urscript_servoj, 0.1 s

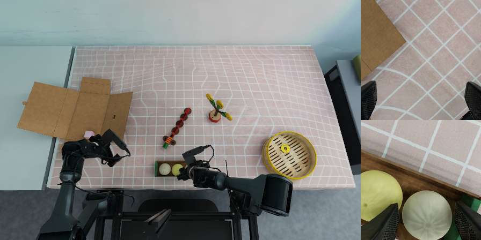R joints 70 88 -37 -24 33 67, 137 -62 35, 27 12 -96, 39 -92 -1, 56. L joints 5 61 -42 -14 63 55, 197 268 136, 18 -18 -97, -71 -71 0, 90. Camera 6 -21 1016, 35 0 -94, 0 -100 0
servoj([1.2161, 1.5325, -0.6500, -0.4109, 0.5787, 1.1688]) # right
rq_move(111) # right
servoj([0.0813, 1.0678, -0.7280, -0.2466, 1.1033, 0.9581]) # left
rq_move(25) # left

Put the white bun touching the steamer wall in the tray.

servoj([1.2186, 1.5297, -0.6431, -0.4138, 0.5834, 1.1721]) # right
rq_move(99) # right
rq_move(23) # left
